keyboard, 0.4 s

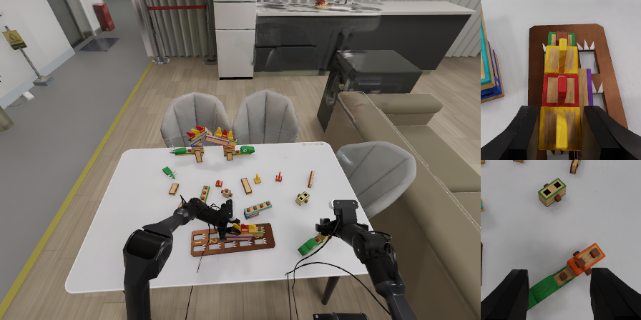R 311 675 353, 1 74 67, 100 0 0, 43. L -13 840 416, 71 71 2, 2 0 -100, 30. Camera 907, 0 72 69, 100 0 0

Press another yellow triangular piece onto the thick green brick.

L> a5 f26 s1 k1 j3 x30
